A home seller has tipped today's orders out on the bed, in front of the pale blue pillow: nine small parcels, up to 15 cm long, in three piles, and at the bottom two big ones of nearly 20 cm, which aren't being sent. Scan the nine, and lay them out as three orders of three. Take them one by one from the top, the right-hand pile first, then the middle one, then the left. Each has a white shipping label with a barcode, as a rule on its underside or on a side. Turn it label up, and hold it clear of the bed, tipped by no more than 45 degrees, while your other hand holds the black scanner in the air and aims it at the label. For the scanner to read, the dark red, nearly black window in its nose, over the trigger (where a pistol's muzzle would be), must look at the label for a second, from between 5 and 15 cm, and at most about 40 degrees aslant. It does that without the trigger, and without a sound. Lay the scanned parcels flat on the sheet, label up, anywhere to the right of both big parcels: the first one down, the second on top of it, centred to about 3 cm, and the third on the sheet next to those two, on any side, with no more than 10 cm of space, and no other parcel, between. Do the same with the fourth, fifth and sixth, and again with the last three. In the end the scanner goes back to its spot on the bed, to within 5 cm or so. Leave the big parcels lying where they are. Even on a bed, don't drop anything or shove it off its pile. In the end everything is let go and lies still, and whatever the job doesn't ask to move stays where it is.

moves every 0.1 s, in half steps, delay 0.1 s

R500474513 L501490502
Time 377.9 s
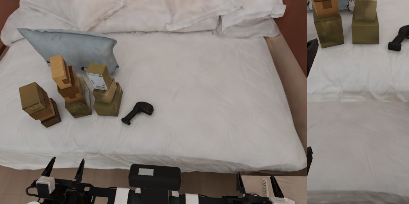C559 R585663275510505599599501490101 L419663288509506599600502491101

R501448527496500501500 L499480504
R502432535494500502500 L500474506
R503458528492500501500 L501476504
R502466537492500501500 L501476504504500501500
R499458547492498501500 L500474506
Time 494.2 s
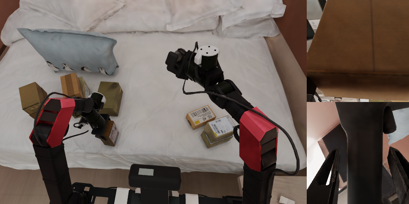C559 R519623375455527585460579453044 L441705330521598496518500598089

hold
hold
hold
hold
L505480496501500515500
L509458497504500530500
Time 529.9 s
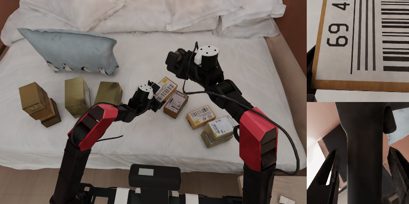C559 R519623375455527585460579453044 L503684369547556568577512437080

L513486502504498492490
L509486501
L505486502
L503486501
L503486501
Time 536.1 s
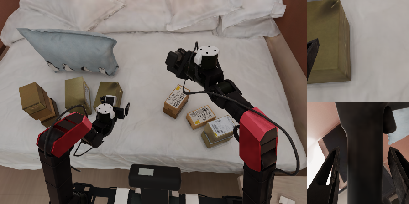C559 R519623375455527585460579453044 L452683361512538592599506484099

L446490496504490499500
L447490495504492499500
L437488494504490501500
L420482494505484502500
L447488495504490501500
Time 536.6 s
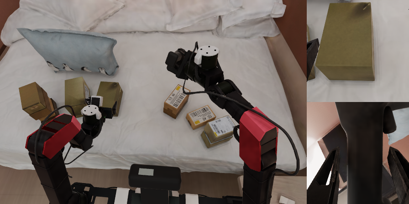C559 R519623375455527585460579453044 L437680361504535594600506494099

L449488494504492499500
L437488494504490501500
L420484494504484501500
L447488495504490501500
L447488495504490501500
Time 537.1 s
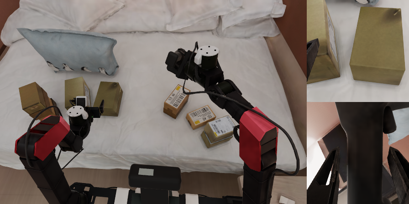C559 R519623375455527585460579453044 L422677360495531595600505504099

L437486494504488501500
L420482494504484501500
L447486495504490501500
L447488495504490501500
L439488494504490501500
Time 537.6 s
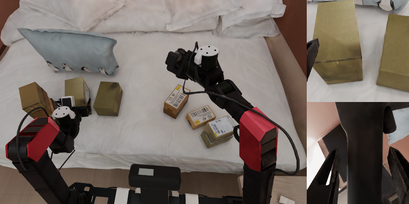C559 R519623375455527585460579453044 L408674359487528595599505513099

L419484492506486500500
L447488493504490501500
L447488495503490501500
L439484496505488502500
L418482495507484502500
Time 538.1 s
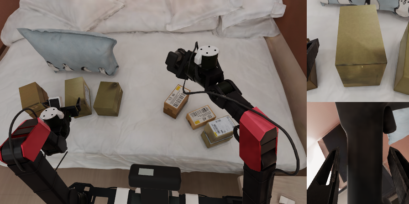C559 R519623375455527585460579453044 L395671357479525594598504521099

L446486497504490501500
L446486497504490501500
L437486496504490501500
L420482494506484500500
L446490496504488501500
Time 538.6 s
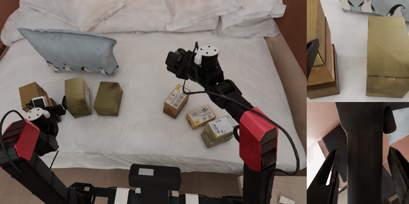C559 R519623375455527585460579453044 L379667356470521593595503530099

L448490497504490501500
L435488497504490499500
L424484495506486500500
L446488496504490501500
L459492497502492499500
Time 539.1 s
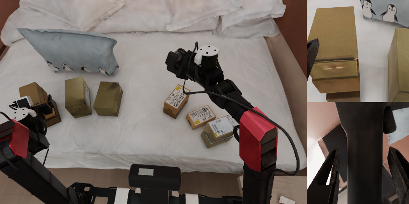C559 R519623375455527585460579453044 L365664355461517590592502539099

L460490499502492499500
L460492499504494499500
L468494498504494499500
L474496498
L478496499
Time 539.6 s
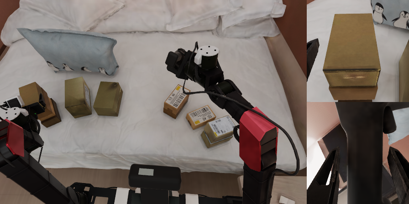C559 R519623375455527585460579453044 L357663354457516589590501544099

L478498499502496499500
L480498498
L483498500
L480496498500496500500
L487498500
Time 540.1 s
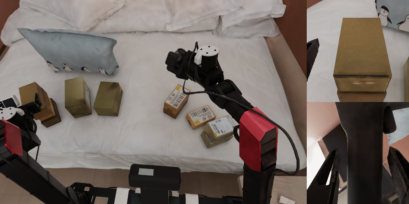C559 R519623375455527585460579453044 L353662354455515588589500546099

L494500500
hold
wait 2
L489528510497498497500
L484556522494496494500
L486558522492496494500
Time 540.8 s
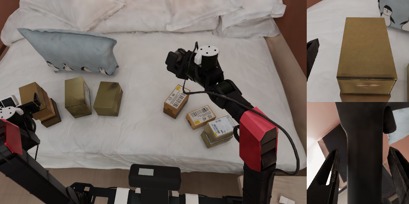C559 R519623375455527585460579453044 L350664355453517587588500548099

L489552523495500498500
L488548527497500499500
L488554527
L492556526
L495540521
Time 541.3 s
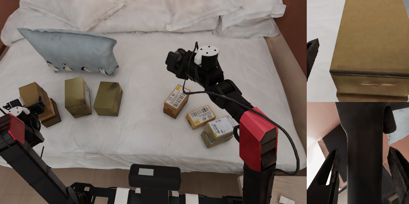C559 R519623375455527585460579453044 L346678360452522585587500550099

L495530517
L499514509503502501460
L499502504503502501460
L501498502500500500460
L503498501500500500460
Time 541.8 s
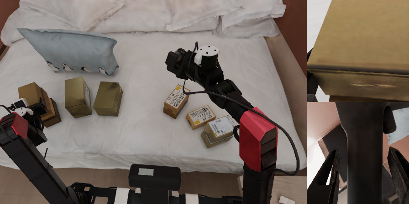C559 R519623375455527585460579453044 L345683362452521585587500549079

L503498501500500500460
L501500502500500500460
L501500502500500500460
L503476497
L507454491
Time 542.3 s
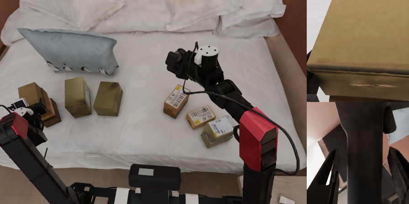C559 R519623375455527585460579453044 L345683362452522585587500549078

L523430462
L535416437
L526444453
L508476480
L499500496
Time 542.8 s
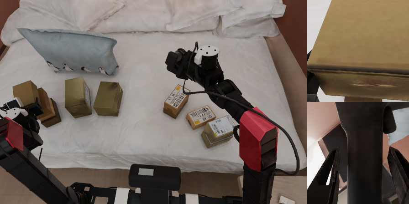C559 R519623375455527585460579453044 L351670355452521585587500549078

hold
L499496498
L499496498
L500494500
L500496500
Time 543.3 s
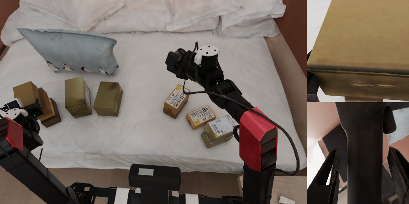C559 R519623375455527585460579453044 L351671354452522585587499549078

hold
hold
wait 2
L524494485497496484490
L548488468491490469490
L563478461488490466490
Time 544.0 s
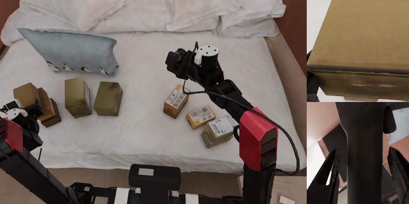C559 R519623375455527585460579453044 L353672352451528583585494552078

L569476466490492465490
L566480464489490463490
L567478466488490466490
L565478469488490466490
L564482471488490466490
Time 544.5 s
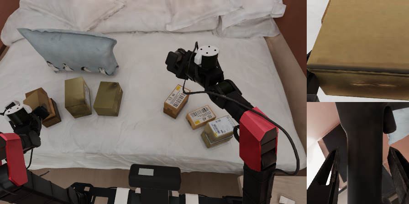C559 R519623375455527585460579453044 L369668341456551574573473562077

L560492479485490469490
L560502483483490470490
L559516492479492469490
L558524497475492471490
L556534502474490473490
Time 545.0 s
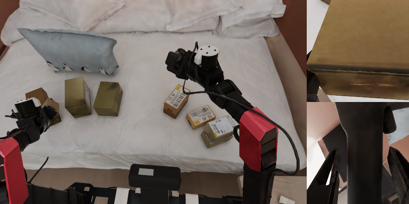C559 R519623375455527585460579453044 L383669336467573560557464574077

L555544506472492474490
L555548506469492473490
L555548506469492473490
L555546506470492474490
L557548506469492473490
